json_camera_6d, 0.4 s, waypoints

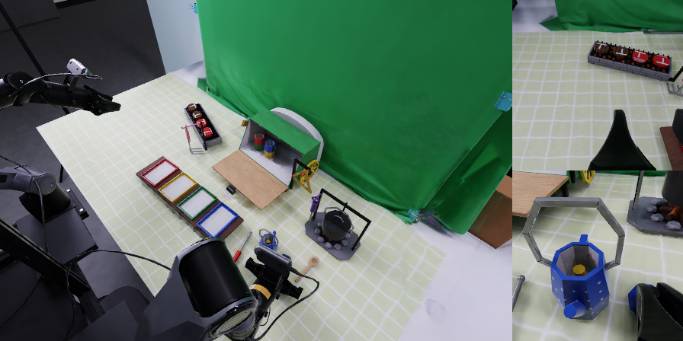R 73 234 701, 47 -27 84, 85 39 -34, 9. L -432 -203 811, 58 -5 82, 70 54 -47, 45. Camera 698, 0 -66 -75
{"right": {"position": [0.073, 0.234, 0.701], "rotation": [0.237, -0.877, -0.417, 0.852, 0.394, -0.344], "gripper": 0.009}, "left": {"position": [-0.432, -0.203, 0.811], "rotation": [0.418, -0.841, -0.344, 0.701, 0.540, -0.466], "gripper": 0.045}}

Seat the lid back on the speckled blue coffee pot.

{"right": {"position": [0.054, 0.197, 0.659], "rotation": [0.238, -0.878, -0.416, 0.852, 0.394, -0.345], "gripper": 0.000}, "left": {"position": [-0.432, -0.203, 0.811], "rotation": [0.418, -0.841, -0.343, 0.701, 0.539, -0.467], "gripper": 0.044}}
